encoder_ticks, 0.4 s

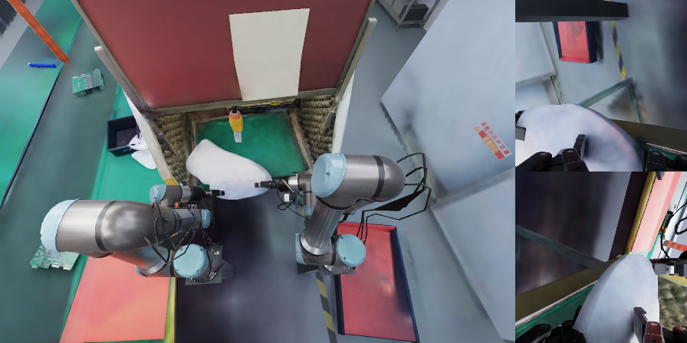R joints 83 -72 154 -183 -27 -8, 348 25 92, 20 87 -44, -26 48 84, 54. L joints 86 -85 157 -185 -133 -6, 321 230 84, 23 -70 -67, 23 71 -67, 55. Camera -94 49 1081, 47 -2 -88, -6 -100 -1
2990,1224,3805,-39,1742,1954,54,3021,1084,3834,-60,532,1983,55

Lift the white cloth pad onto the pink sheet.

2990,1168,3815,1,1742,1965,15,3025,1025,3824,25,524,1998,16
